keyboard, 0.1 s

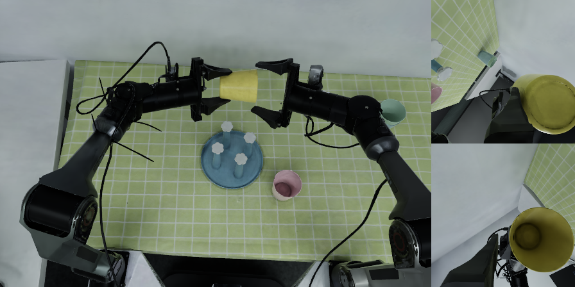R 103 653 403, -85 28 45, -2 83 -56, 100. L 23 659 416, 89 28 36, 3 -83 56, 60. Camera 945, 0 92 38, 100 0 0

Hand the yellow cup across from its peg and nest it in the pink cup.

R> a2 f1 w1 L> x13
